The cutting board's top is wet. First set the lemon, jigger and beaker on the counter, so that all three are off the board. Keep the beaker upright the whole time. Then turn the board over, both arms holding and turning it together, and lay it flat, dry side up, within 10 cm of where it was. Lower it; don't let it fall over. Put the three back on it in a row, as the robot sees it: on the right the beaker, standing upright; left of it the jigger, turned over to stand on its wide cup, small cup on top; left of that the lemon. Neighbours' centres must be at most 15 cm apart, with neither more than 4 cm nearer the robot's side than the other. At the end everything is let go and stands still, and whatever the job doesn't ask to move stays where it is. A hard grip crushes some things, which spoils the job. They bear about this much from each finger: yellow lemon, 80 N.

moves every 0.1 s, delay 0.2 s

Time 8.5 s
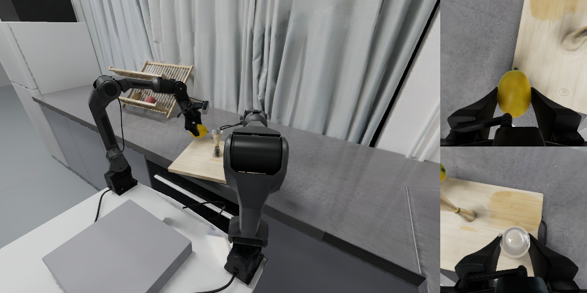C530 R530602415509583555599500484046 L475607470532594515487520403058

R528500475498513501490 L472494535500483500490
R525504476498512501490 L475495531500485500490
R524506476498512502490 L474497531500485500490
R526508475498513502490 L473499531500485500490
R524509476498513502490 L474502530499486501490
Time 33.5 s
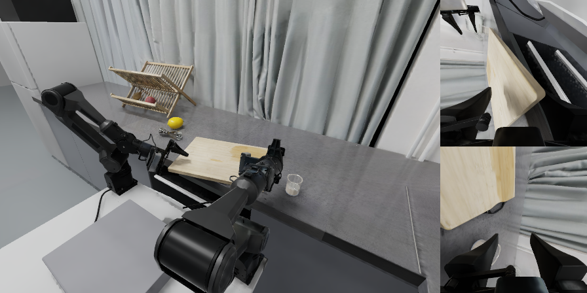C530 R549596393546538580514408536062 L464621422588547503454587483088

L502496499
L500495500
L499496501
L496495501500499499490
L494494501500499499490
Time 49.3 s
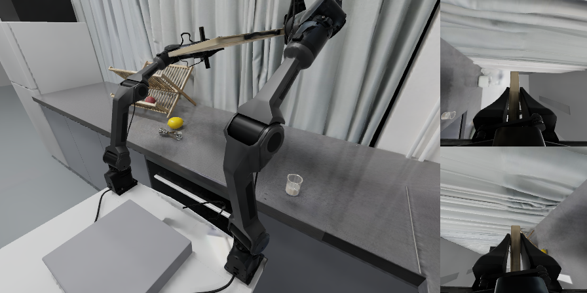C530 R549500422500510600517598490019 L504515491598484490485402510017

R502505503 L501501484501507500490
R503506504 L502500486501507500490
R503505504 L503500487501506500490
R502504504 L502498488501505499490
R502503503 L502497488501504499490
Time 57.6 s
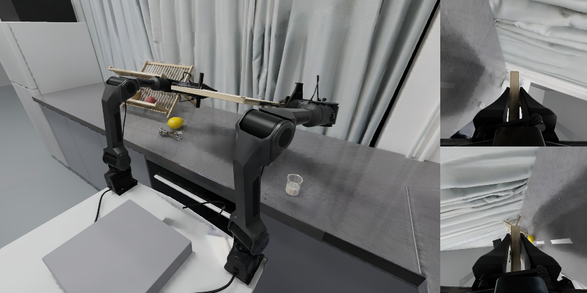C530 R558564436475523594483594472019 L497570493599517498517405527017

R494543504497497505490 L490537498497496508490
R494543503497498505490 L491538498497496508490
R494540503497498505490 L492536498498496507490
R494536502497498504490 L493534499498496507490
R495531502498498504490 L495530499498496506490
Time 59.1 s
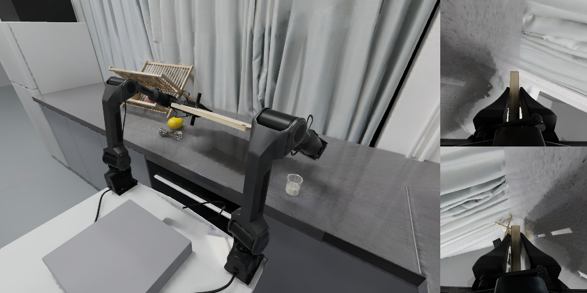C530 R555593438469526592472590466019 L491594491595530501528410534017

R493512497498498503490 L498517500498498504490
R494508497498498502490 L498514500498498504490
R494506497498498502490 L498513500498498504490
R494506497498498502490 L498512500498498504490
R494506497498498502490 L498512500498498504490
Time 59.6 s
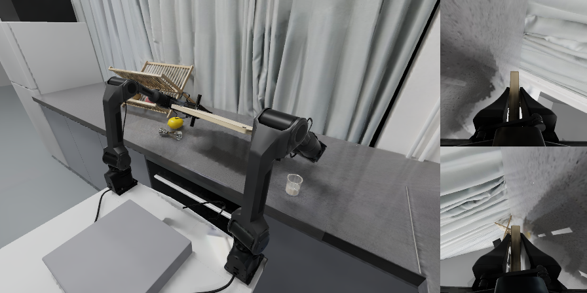C530 R555596438469526592472589465019 L490596491595531501529411535017

R494505498498498502490 L499511500499498504490
R494505498498498502490 L499510500499498503490
R495503498 L499509501499498503490
R495502498 L499508501499498503490
R495502498 L499507501500498503490
R494502498 L499507501500498503490
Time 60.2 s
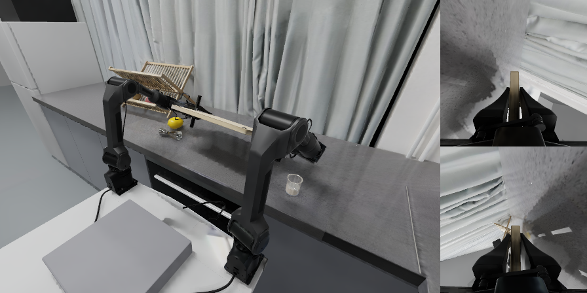C530 R555597438469527591471589464019 L490597491595532501529411536017

R495501498 L500506501
R495500498 L500505502
R495500499 L500505502
R494499499 L499504502
R494499498 L499504502
R494499498 L499504502
R494499499 L499504502
R494499499 L499504502
R494499498 L499504502
R494499498 L499504502
R494499498 L499504502
R494499499500498501504 L500504502500499502504
R494499499 L500504502
R493499499500498501506 L500504501500499502506
R493499499 L500504501
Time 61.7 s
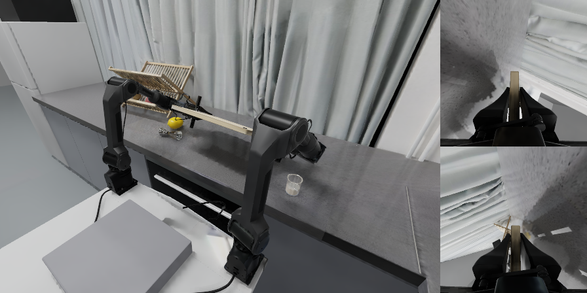C530 R555597438470527591470588464019 L490597491595532502530412536017

R493499499501497501508 L500504501500499502508
R493497499501497500500 L500503501
R493496499502497500500 L499503502
R492495499502496500500 L499503503
R493495499502496500500 L499503503
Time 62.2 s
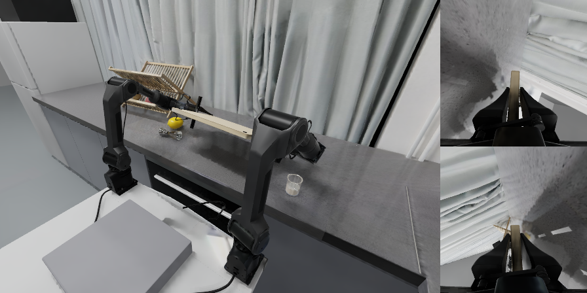C530 R555598438471529591469587463020 L491598490594533501530412536017

R492495499502496500500 L499502503
R493495499502496500500 L499503503
R493495499502496500500 L499503503
R492495499502496500500 L499502503
R493495499502496500500 L499502503
R493495499502496500508 L499503503
R492495499502496500500 L499503503
R492495499502496500500 L499503503
R493495499502496500500 L499502503
R493495499502496500500 L499503503
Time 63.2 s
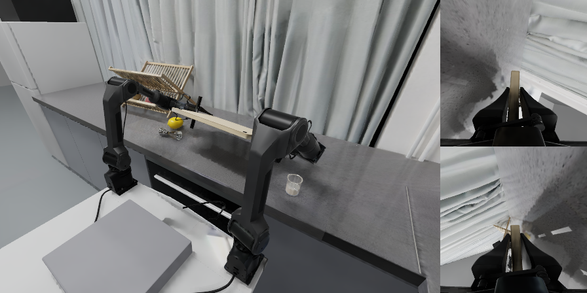C530 R555599438471529591469587462020 L491598490594533501530412536017

R492495499502496500500 L499503503
R492495499502496500500 L499502503
R492495499502496500500 L499502503
R493495499502496500500 L499503503
R493495499502496500500 L499503503
R492495499502496500500 L499503503
R492495499502496500500 L499502503
R493495499502496500500 L499503503
R493495499502496500500 L499502503
R492495499502496500500 L499502503
R492495499502496500500 L499502503
R493495499502496500500 L499503503
R493495499502496500500 L499503503
R491494500502497500500 L499502502
R490494500502497500500 L500501500499500500500
R490495501502499499500 L500502500499501500500
R490495501501500499500 L500502500498502500500
R491496501501500499514 L501503500498503499514
R492496502 L502503500498503499500
R496496502502500498494 L501507504499501500496
R497494502503499498486 L500511509499498502490
R497493503504499499500 L500512511500497502504
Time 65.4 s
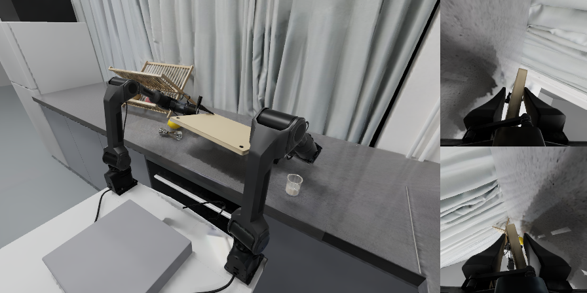C530 R554600438472531591468586461033 L491597487595530495530411535030

R500495503504499499506 L497511517501495502508
R500495503504500499514 L497512518501495503512
R501495504504500500511 L498512519502494502508
R503494504504500500512 L498510520502494502513
R504493505503501501508 L498508520502494502509
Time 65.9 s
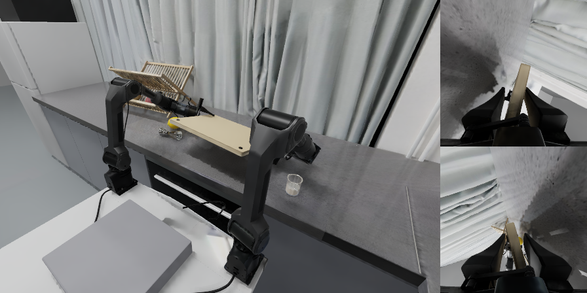C530 R553601439471531591471587461038 L492599486595530491531412536037

R504491505504501501512 L498507520501494502512
R505490505504501502507 L498506520501493502508
R505489506504501501508 L498506519501493502508
R506488506504501501500 L498506519501493502505
R505487505504501501505 L498505519501493502506
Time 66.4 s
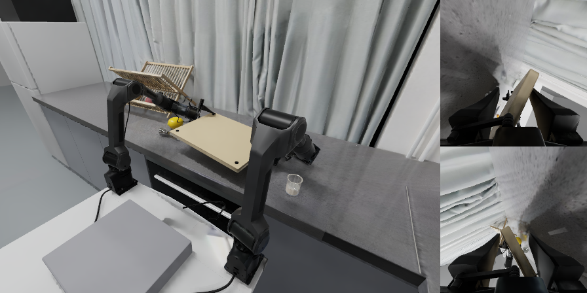C530 R553603439471532590471587460058 L493600486595530491531412535057

R505485505504501500500 L497506519499493503500
R504486505504500498505 L497507519501494503505
R503486505505499496500 L497508519502494504500
R502486504505499496500 L496510518501494504500
R502487503505499496500 L496511516500494504500
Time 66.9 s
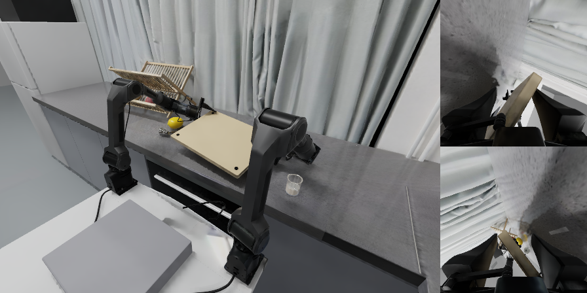C530 R553603440471532590470586460067 L494598487595529491530410531068

R502486503505499496500 L495511516499493504500
R502486503505498496500 L495511516499493504500
R501485503505498497500 L495511516498493504500
R500487502504498498500 L496510514498494503500
R500490501504499498500 L496509513498494503500
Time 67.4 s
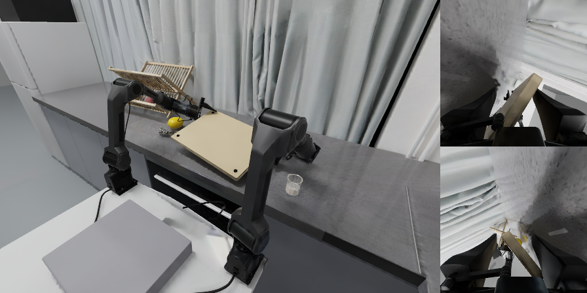C530 R554603440472532590471587460069 L494598488595529491531410530069

R499492500503499499500 L496506511499495502500
R500494500 L497503508499496501500
R501496500 L497501506
R502497500 L498500504
R503498500 L498500503
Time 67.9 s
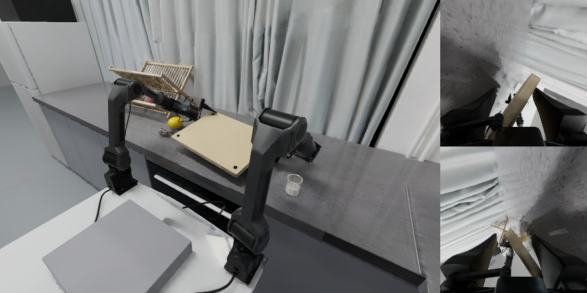C530 R553600441470530591473588462069 L494601490595532494532411531070

R503499500 L498500503
R503499500 L498500503
R503500500 L499500502
R503500500
R503500500
R503500500
R503500500
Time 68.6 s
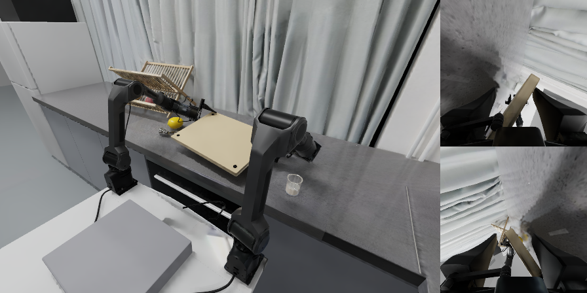C530 R553600441470530591474589462069 L493601490595532495532411532070

R503500500
R502501501500500496500 L500500500505502501500
R502502501500498491500 L501501500510504502500
R501504502500496486500 L502503499515506503500
R500507502499495481500 L502504498520508504500
R501511501498494478504 L502505497522509505504
R501515500497494477500 L503507493523511505500
R503517499496494476500 L503509490524512506500
